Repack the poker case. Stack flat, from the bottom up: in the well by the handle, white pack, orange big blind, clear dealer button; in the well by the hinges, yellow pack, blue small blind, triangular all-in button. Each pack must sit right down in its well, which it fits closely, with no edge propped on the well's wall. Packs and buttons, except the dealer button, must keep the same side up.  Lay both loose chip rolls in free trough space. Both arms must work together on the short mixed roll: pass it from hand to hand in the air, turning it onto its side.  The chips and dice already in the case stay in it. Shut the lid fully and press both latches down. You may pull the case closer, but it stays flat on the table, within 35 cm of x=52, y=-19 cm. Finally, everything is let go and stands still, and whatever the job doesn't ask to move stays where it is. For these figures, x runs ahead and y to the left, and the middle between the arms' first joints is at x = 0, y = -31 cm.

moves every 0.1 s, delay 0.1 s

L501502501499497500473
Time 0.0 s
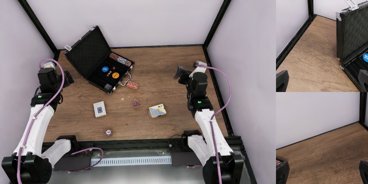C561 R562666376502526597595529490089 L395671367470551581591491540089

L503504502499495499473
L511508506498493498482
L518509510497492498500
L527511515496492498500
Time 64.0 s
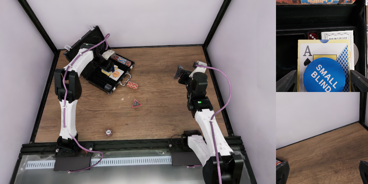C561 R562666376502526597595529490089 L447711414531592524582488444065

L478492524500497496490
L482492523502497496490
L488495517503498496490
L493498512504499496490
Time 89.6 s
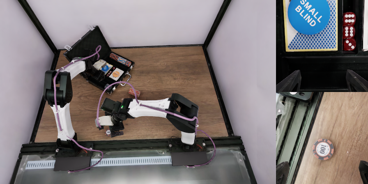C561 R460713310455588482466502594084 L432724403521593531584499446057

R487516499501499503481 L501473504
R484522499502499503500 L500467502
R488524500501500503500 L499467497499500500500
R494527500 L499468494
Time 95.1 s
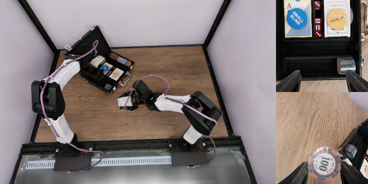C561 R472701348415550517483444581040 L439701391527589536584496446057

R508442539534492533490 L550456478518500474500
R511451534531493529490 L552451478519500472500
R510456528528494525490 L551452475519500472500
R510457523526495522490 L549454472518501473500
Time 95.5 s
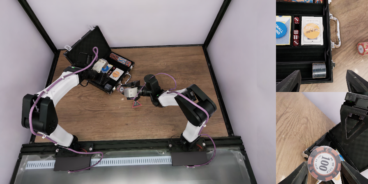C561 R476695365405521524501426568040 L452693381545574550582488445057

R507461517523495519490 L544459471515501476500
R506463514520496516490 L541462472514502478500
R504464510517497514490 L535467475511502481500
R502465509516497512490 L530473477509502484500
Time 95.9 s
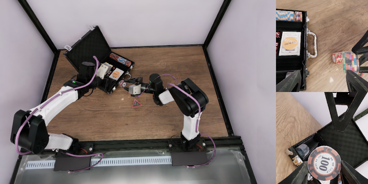C561 R479695370404511525507422562040 L462687372556560557579482441057

R500463507515497510490 L523478483507501487500
R499464505514498509490 L518483487506501490500
R499466504512498508490 L512485493504500493500
R499468503512498508490 L508487497503500494500
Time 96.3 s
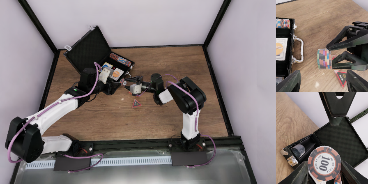C561 R479694371403507525509420559040 L468684366562552558576478438057

R499469503511498507490 L506487499503500495500
R499469503511498507490 L506488499503500496500
R500473503510499506490 L506489499503500496500
R500478501508499505490 L505490498503500496500
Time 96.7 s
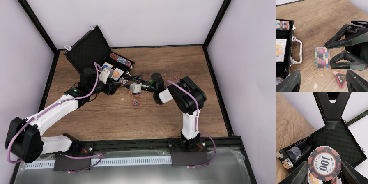C561 R479690372403502523512418556040 L469683366563551559576478439057

R500485499506500503490 L505491498502500497500
R500490499504500502490 L503494499
R500493500 L502496500
R500495500
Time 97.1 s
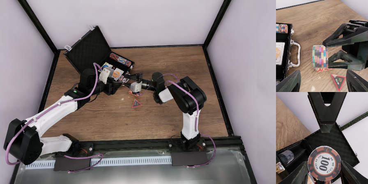C561 R479687372403498523514416552040 L470681366564548560575477438057

R500497500
R500497500
R500497500
R500498500
hold
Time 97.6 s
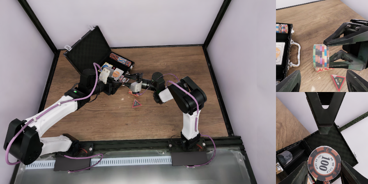C561 R479686372403498523514416552040 L470681366564548560575477438057

hold
hold
hold
hold
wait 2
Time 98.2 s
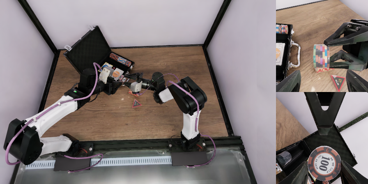C561 R479686372403498523514415552040 L470681366564548560575477438057

hold
L500502500
L500502500
L500502500
L502502503501500500500
L505502506501500499500
L508505509
L511506512
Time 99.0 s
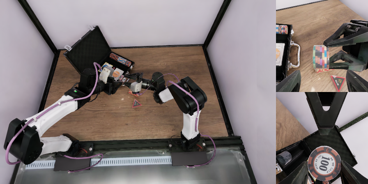C561 R479686372403498523514416552040 L471682366564548560575477438057

L513506514
L514504515503499498500
L513503514503499498500
L512502513503499498500
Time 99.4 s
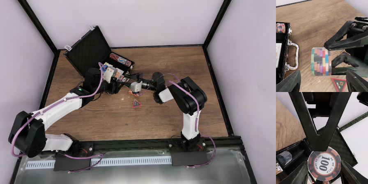C561 R479686372403498523514416552040 L474685369564549559575477438057

L510501511
L509501510502499498500
L506499508
L504497506
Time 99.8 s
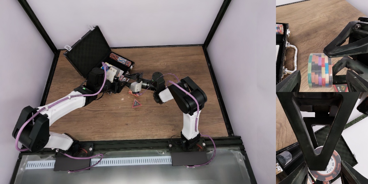C561 R479686372403498523514416552040 L476687371564550559575477438057

L502496505
L502496504
L502496504
L502496504
L501497503
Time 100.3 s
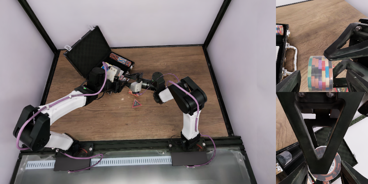C561 R479686372403498523514416552040 L477687372564549560575477438057

L501498503
hold
hold
hold
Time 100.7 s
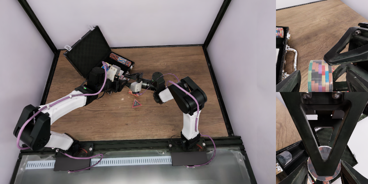C561 R479686372403498523514416552040 L477686372564547560575477438057

hold
L499501500500500500460
L499501500500500500460
L499501500500500500472
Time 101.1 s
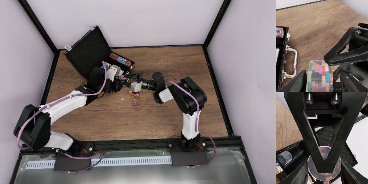C561 R479686372403498523514416552040 L477686373564547561575477438033

L501500498499502500490
L501500498499502500490
L501500498499501500491
L501500498
L501500498
L501500498
L501500498
L501500498
L501500498
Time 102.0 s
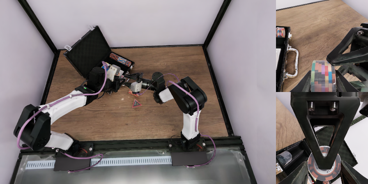C561 R479686372403498523514416552040 L476686373563548561576477439024

L501500498
L501500498
L501501498
L501501498
L501501498
L501501498
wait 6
R500500500500500500531
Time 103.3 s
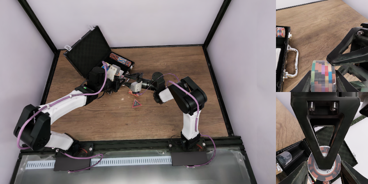C561 R479686372403498523514416552040 L476686373563548561576477439024

R500501500500500500531
R500501500499500500524
L497498505502498500490
L495497507503497501490
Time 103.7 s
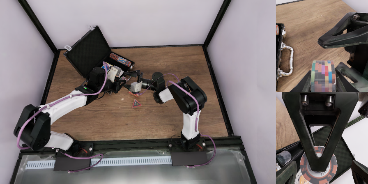C561 R479686372403498523514415551070 L478687371566549557573475437024

L496497507503497501490
L496497507503497500490
L496497507503497500490
L496497506503497500490
L494495503503498500490
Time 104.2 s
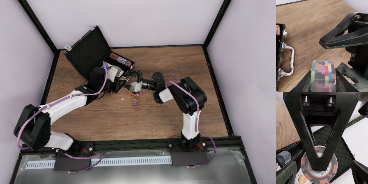C561 R479686372403498523514415551070 L478687371565549558574476437024

L492493499
R507499495500498500500 L487488493502499499490
R513498491501497501500 L482482487
R526499490498499501500 L473488490499499503490
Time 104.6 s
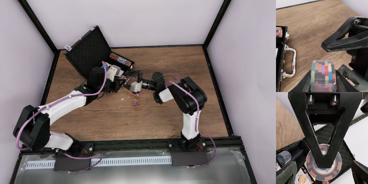C561 R479686372403498523514415551070 L476684371565546561575477438024

R538499488496501502500 L467499495494499508490
R545496491490509504500 L467521506488500516490
R547491495486514506500 L470534513483501521490
R544489496482518507500 L473540519482503524490
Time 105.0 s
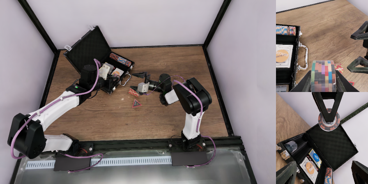C561 R492689371405501530518421559070 L466682374557554562580482443024

R542490498479521507500 L472548519479503526490
R540495499477522507500 L468550517478503527490
R538500500476521506500 L465546516478502528490
R537506501475521506500 L467539519482501525490
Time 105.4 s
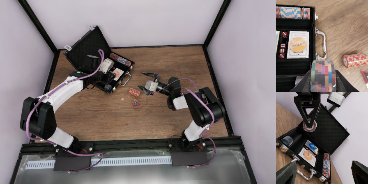C561 R502684371411501545533431565070 L459693383545573552583489445024

R536510501475520505500 L469534521484500523490
R535512500475520505500 L476537524489499517490
R535513499474520505500 L483541526493499513490
R536516498473521505500 L488551512494500508490
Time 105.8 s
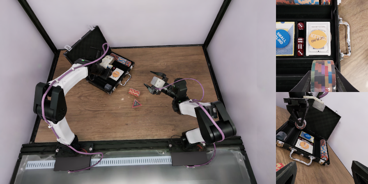C561 R513681372422507562550448569070 L451703395528585544585499447024

R538519497472521505500 L491556501494500506490
R541521496470523505500 L494549495495501503490
R543522495468524506500 L494545491495501502490
R544517495467525506500 L495537490495501502490
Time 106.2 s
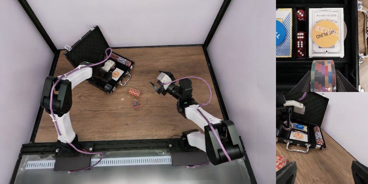C561 R524681371436520574566466566070 L450717396524588540585501447024

R545509496469526507500 L495531490495500502490
R545498498472526507500 L495521491495500501490
R545496497474526508500 L496516492496500501490
R541495497476524507500 L496513491495500501490
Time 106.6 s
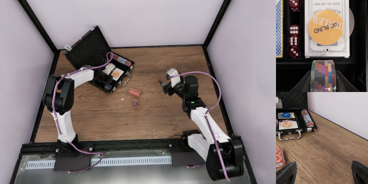C561 R538679372454536581583485554070 L450722396524588540585501447024

R537495498479521507500 L495512490495500501490
R531493499483517506500 L495512490495500501490
R526492500487515505500 L495513490495500501490
R519494501490511503500 L496512490495500501490
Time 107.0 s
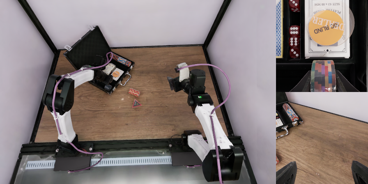C561 R548676373469548582593497537070 L450722395524588540585501447024

R513494502494508502500 L496512490495500501490
R508496502497505501500 L496512491496500502490
R505496502499503501500 L496512491496500502490
R503495502 L496512491496500502490
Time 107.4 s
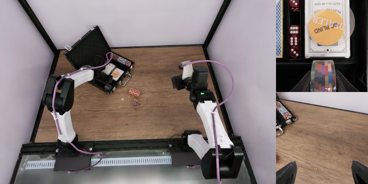C561 R551676372473553581595500532070 L450722395524588540585501447024

R502494503 L496512491496500502490
R502493503 L496512491496500502490
R502492504 L496512491496500502490
R502493503 L496512491496500502490
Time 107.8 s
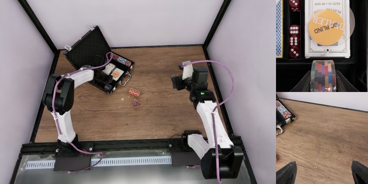C561 R551676372473553580595501531070 L450722395524588540585501447024

R501494503 L496512491496500502490
R500497502 L496512491495500502490
L496512491496500502490
L496512491496500502490
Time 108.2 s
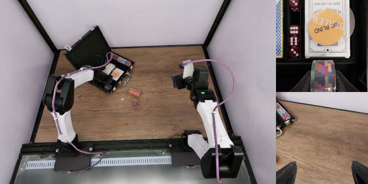C561 R551675373474552581595501531070 L450722395524588540585501447024

L496512491496500502490
L496511491496500502490
L496511491496500502490
L496512491496500502490
L496512491496500502490
L496508490496500501490
L495504490496500501490
L496506491496500501490
L497508492496500501490
L497510492496500502490
L497512492496500502490
L497511492496500502490
L497511492496500502490
L497511492496500502490
L497511492496500502490
L497511492496500502490
L497511492496500502490
L497511492496500501490
L497511492496500501490
L497511492496500501534
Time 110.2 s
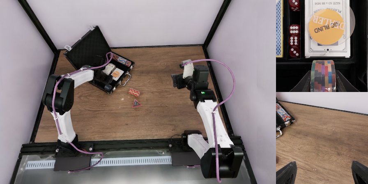C561 R551674373474552581595501531070 L450722395524588540585501447024

L497511492496500502534
L497509493496500501525
L499502497
L500496499
